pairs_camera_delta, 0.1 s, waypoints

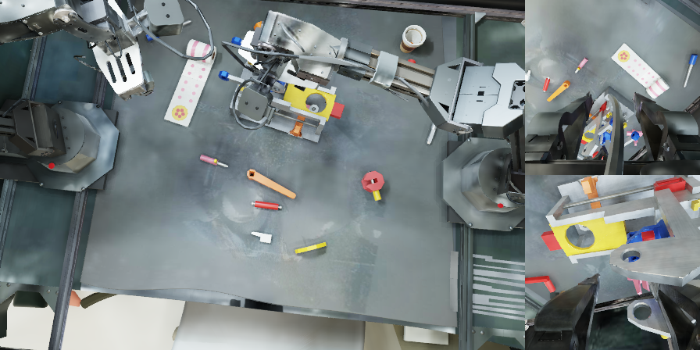R 53 -197 793, 17 4 98, -86 -47 17, 47. L -205 -167 698, 18 17 97, -37 -90 23, 47. Camera 919, 1 -19 -98

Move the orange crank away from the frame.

R: position x=+54 y=+30 z=-31 rotation rx=-0.6 ry=-2.4 rz=+8.9 grip=+2 | L: position x=+23 y=-42 z=+9 rotation rx=-1.2 ry=-2.8 rz=-11.5 grip=+1
